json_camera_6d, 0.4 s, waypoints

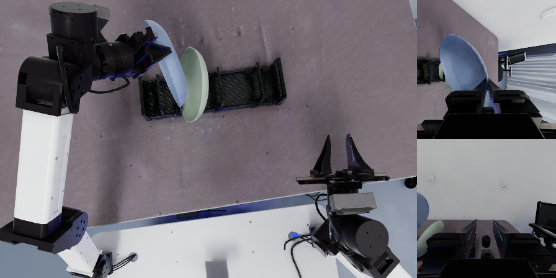R 256 1 638, -5 -100 3, 100 -5 -2, 35. L -82 -164 617, 71 -30 64, 60 -22 -77, 4. Camera 929, 0 -15 -99
{"right": {"position": [0.256, 0.001, 0.638], "rotation": [-0.026, -0.033, -0.999, 0.998, -0.053, -0.025], "gripper": 0.035}, "left": {"position": [-0.082, -0.164, 0.617], "rotation": [-0.369, -0.929, -0.020, 0.599, -0.221, -0.769], "gripper": 0.004}}

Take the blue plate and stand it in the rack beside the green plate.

{"right": {"position": [0.256, 0.001, 0.638], "rotation": [-0.026, -0.033, -0.999, 0.998, -0.053, -0.025], "gripper": 0.036}, "left": {"position": [-0.083, -0.154, 0.660], "rotation": [-0.178, -0.984, -0.029, 0.647, -0.094, -0.757], "gripper": 0.000}}
